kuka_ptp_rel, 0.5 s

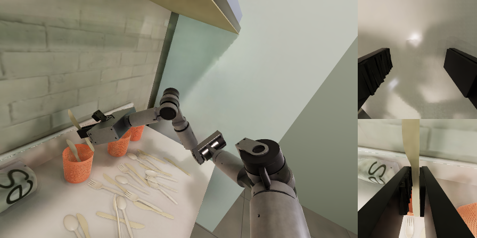R joints 162 -42 -93 -110 55 89 18, 698 -239 195, 69 42 -59, 52 -85 0, 10. L joints 7 106 -132 -113 86 147 -23, 409 448 41, -27 3 -96, 96 -5 -27, 72. Base. Head -50 36. Camera 238 -31 575, 48 -75 -46, -70 -64 30

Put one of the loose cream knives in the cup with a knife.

R: PTP_REL {A1 -1.27, A2 -6.82, A3 1.86, A4 2.20, A5 -5.22, A6 -2.51, A7 -5.64}
R: GRIP(6.6)
L: GRIP(71.0)
SET_base({forward 0.0, left 0.0, turn_left 0.07})
